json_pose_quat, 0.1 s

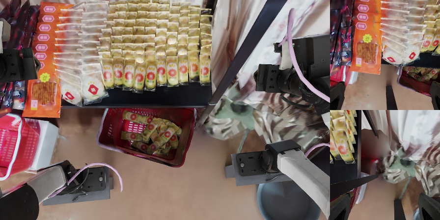R 222 -289 209, 50 3 -87, -10 -99 -9, 71. L 271 351 296, 43 -2 -90, 0 -100 3, 90. Camera -25 25 840, 27 -3 -96, -10 -100 0
{"right": {"position": [0.222, -0.289, 0.209], "rotation": [0.029, -0.964, 0.059, -0.257], "gripper": 0.071}, "left": {"position": [0.271, 0.351, 0.296], "rotation": [0.013, 0.975, 0.003, 0.222], "gripper": 0.090}}

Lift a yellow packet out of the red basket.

{"right": {"position": [0.212, -0.275, 0.187], "rotation": [0.036, -0.954, 0.109, -0.278], "gripper": 0.065}}
